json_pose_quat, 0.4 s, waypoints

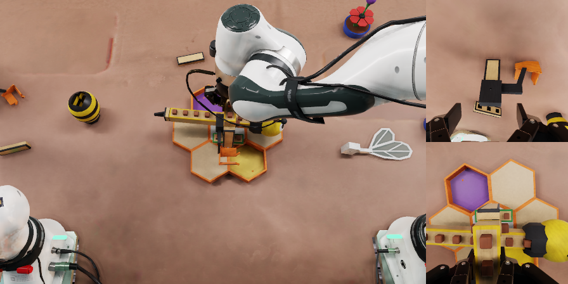R 337 -17 194, 1 1 -100, -5 -100 -1, 32. L 465 804 130, -41 -39 -82, 68 -73 1, 76. Camera -89 19 1042, 36 1 -93, 0 -100 -2
{"right": {"position": [0.337, -0.017, 0.194], "rotation": [0.006, -1.000, 0.024, -0.003], "gripper": 0.032}, "left": {"position": [0.465, 0.804, 0.130], "rotation": [0.114, 0.888, 0.348, -0.277], "gripper": 0.076}}

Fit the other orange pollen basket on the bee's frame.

{"right": {"position": [0.337, -0.017, 0.195], "gripper": 0.000}, "left": {"position": [0.449, 0.790, 0.101], "rotation": [0.117, 0.892, 0.342, -0.272]}}
